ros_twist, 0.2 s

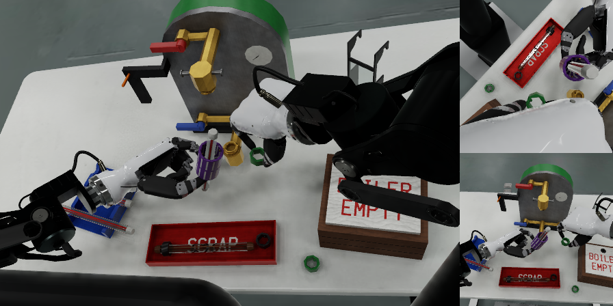R 345 -90 190, -18 36 -91, 73 67 13, 24, tips -42 126 188, -45 171 205, -49 122 152, -69 128 142, -89 134 133. L 355 6 126, -2 -99 -12, 100 -2 1, 13, tips 37 103 197, 40 153 209, 44 111 154, 66 116 149, 87 119 142. Camera 6 -209 714, 53 25 -81, 13 -97 -22

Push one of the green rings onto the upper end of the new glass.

right_twist: {linear: {x: 0.008, y: 0.072, z: 0.188}, angular: {x: 0.27, y: -0.02, z: 0.24}}
right_gripper: {position: 0.007}
right_thumb: {thumb_x: 0.000, thumb_y: 0.000, thumb_z: 0.000}
right_index: {index_x: 0.000, index_y: 0.000, index_z: 0.000}
right_middle: {middle_x: 0.000, middle_y: 0.000, middle_z: 0.000}
right_ring: {ring_x: 0.000, ring_y: 0.000, ring_z: 0.000}
right_little: {little_x: 0.000, little_y: 0.000, little_z: 0.000}
left_twist: {linear: {x: 0.000, y: 0.000, z: 0.000}, angular: {x: 0.00, y: 0.00, z: 0.00}}
left_gripper: {position: 0.000}
left_thumb: {thumb_x: 0.000, thumb_y: 0.000, thumb_z: 0.000}
left_index: {index_x: 0.000, index_y: 0.000, index_z: 0.000}
left_middle: {middle_x: 0.000, middle_y: 0.000, middle_z: 0.000}
left_ring: {ring_x: 0.000, ring_y: 0.000, ring_z: 0.000}
left_little: {little_x: 0.000, little_y: 0.000, little_z: 0.000}
